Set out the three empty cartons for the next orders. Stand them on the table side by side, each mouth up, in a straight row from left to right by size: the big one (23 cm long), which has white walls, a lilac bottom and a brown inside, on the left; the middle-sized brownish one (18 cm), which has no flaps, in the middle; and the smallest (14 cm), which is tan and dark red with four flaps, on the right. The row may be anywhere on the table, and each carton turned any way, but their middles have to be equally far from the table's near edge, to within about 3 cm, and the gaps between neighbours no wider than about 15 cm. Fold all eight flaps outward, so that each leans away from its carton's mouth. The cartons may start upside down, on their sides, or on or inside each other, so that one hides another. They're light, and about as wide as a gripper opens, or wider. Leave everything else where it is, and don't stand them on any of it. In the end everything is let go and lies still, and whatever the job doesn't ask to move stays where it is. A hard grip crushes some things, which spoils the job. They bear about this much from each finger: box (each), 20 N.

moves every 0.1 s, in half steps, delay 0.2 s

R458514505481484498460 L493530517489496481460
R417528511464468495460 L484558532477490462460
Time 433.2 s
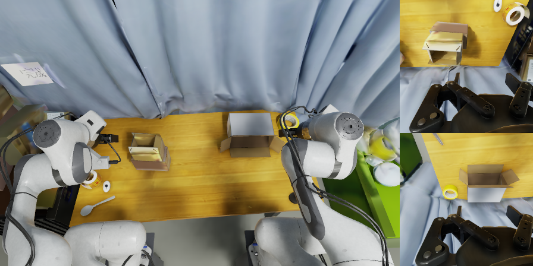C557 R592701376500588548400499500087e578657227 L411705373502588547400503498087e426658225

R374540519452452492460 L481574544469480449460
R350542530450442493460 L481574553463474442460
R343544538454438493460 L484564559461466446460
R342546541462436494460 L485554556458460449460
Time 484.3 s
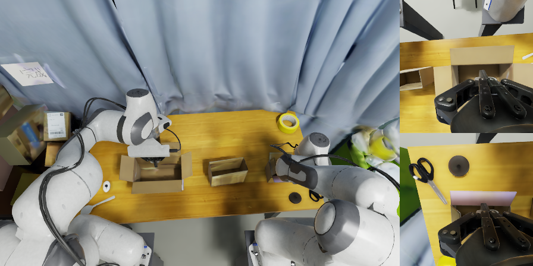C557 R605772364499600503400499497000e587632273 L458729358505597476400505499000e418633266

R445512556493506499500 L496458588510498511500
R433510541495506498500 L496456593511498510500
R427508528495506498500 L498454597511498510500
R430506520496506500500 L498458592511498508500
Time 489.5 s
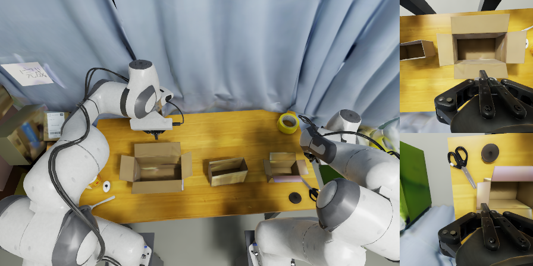C557 R631758375500600500400500500000e590632281 L459716382501599487400500498000e422631278

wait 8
R487476502500500500540 L500500500500500500540
R476448505500500500540 L500500500500500500540
R463422507502500499540 L500500500500500500540
R466424508503500501540 L500500500500500500540
R462416505504500500540 L500500500500500500540
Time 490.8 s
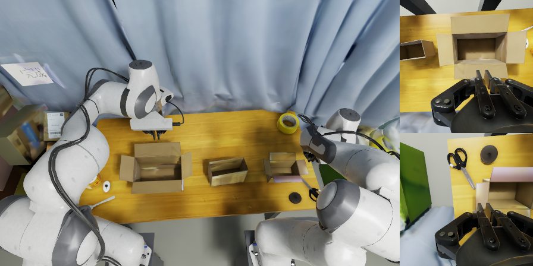C557 R629756375500600498400500500017e590632280 L459716382501599487400500498018e422631278

R461412503503502501540 L500500500500500500540
R459408502503502501540 L500500500500500500540
R465422501503502501537 L500500500500500500535
R468430502503500501527 L500500500500500500526
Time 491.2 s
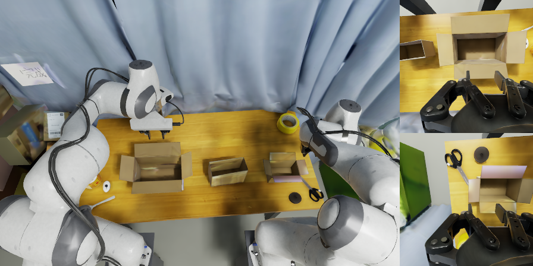C557 R624745376500600499400500499055e589633272 L459716382501599487400500498056e422631278

R470440501503500501518 L500500500500500500516
R470448503503500501508 L500500500500500500507
R472454502
R474460501
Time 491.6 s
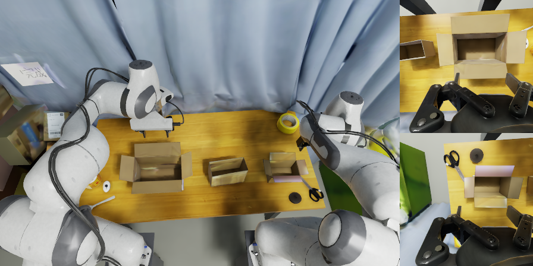C557 R621735377501600499400501499087e588634267 L459716382501599487400500498087e422631278

R479464501
R479468501
R479470503
R479472503
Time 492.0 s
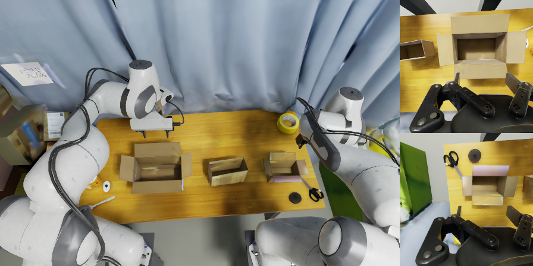C557 R619731377501600500400501499087e588634264 L459716382501599487400500498087e422631278

R479472503
R479476503
R481482502
R483486502
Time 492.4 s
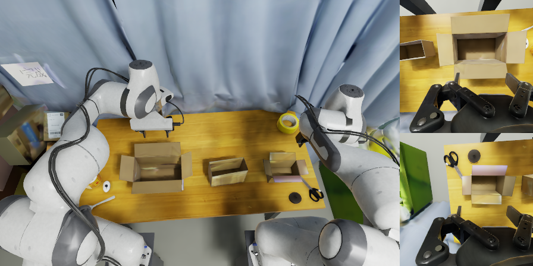C557 R618728377502600500400502499087e588635263 L459716382501599487400500498087e422631278

R483488502
R483488502
R483488502
R487490500
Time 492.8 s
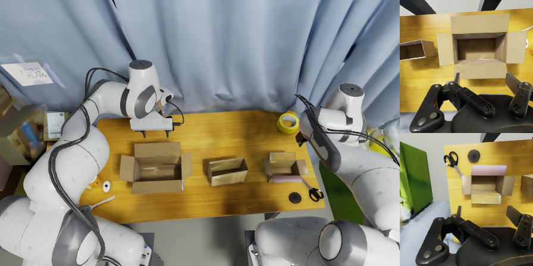C557 R618727377502600500400502499087e588635263 L459716382501599487400500498087e422631278

R491494500
R497498499
hold
hold
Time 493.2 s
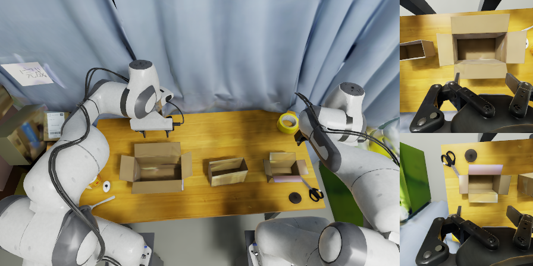C557 R616726377500600500400500499087e588635262 L459716382501599487400500498087e422631278

hold
hold
hold
hold
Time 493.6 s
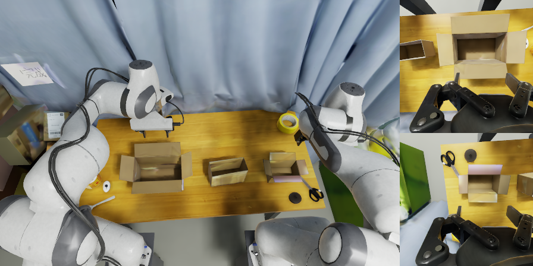C557 R615726377500600500400500499087e588635262 L459716382501599487400500498087e422631278

hold
hold
hold
hold
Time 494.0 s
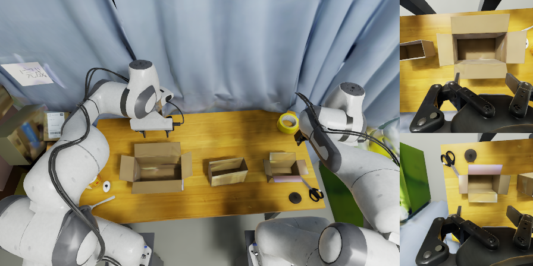C557 R615726377500600500400500499087e588635262 L459716382501599487400500498087e422631278

hold
hold
hold
hold
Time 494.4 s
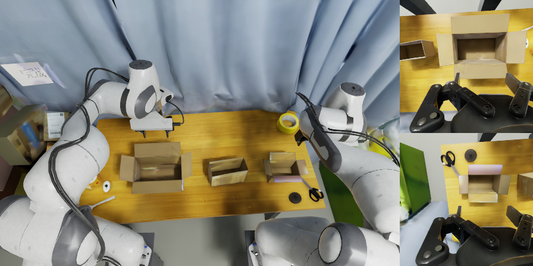C557 R616726377500600500400500500087e588635262 L459716382501599487400500498087e422631278

done
